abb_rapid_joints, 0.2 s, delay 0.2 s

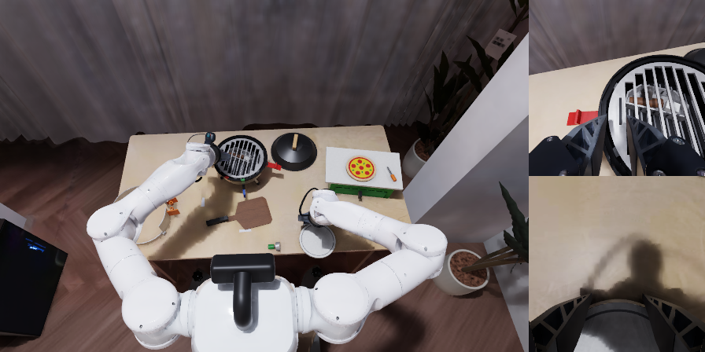R joints -18 -27 -13 -108 130 30 -52, 372 -248 16, 19 1 -98, 1 -100 0, 55. L joints 17 -51 -10 -84 -108 39 42, 615 129 169, 62 -13 -77, -21 -98 0, 18. Camera -100 -43 1224, 50 -1 -87, -3 -100 -1
T_ROB_R: MoveAbsJ [-18.5,-26.8,-13.2,-107.8,130.1,29.7,-52.1], vmax, fine, tool0;
T_ROB_R: g_MoveTo 54.9;
T_ROB_L: MoveAbsJ [17.5,-50.9,-9.9,-83.7,-108.3,39.3,42.3], vmax, fine, tool0;
T_ROB_L: g_MoveTo 18.4;

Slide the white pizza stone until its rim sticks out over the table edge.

T_ROB_R: MoveAbsJ [-19.0,-25.1,-13.7,-110.5,129.4,28.6,-52.6], vmax, fine, tool0;
T_ROB_R: g_MoveTo 55.9;
T_ROB_L: MoveAbsJ [17.3,-51.1,-10.1,-83.7,-108.3,39.2,42.4], vmax, fine, tool0;
T_ROB_L: g_MoveTo 19.0;
